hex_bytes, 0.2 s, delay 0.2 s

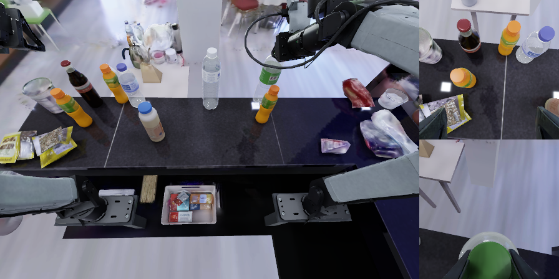R 214 313 496, -15 69 71, 97 -2 23, 28. L -391 219 353, -6 83 55, 99 0 11, 70. Camera 554, 2 86 51, 100 -2 0

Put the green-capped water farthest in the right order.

8018067FE800800800FFF800800800800800800499
